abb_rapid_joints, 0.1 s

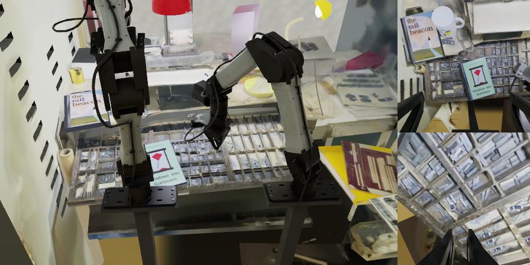R joints 40 115 67 -42 0 -19, 261 -12 -19, 0 0 -100, 86 -51 0, 18. L joints 13 76 98 -84 6 12, 270 275 315, 48 0 -88, 0 -100 0, 98. Camera -675 101 756, 79 -4 -61, -5 -100 0
T_ROB_R: MoveAbsJ [39.8,115.0,67.3,-42.4,-0.1,-19.3], vmax, fine, tool0;
T_ROB_R: g_MoveTo 18.2;
T_ROB_L: MoveAbsJ [13.2,75.6,98.0,-84.2,6.1,11.8], vmax, fine, tool0;
T_ROB_L: g_MoveTo 98.2;

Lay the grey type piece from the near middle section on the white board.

T_ROB_R: MoveAbsJ [40.4,117.5,63.9,-37.9,0.2,-18.5], vmax, fine, tool0;
T_ROB_R: g_MoveTo 19.4;
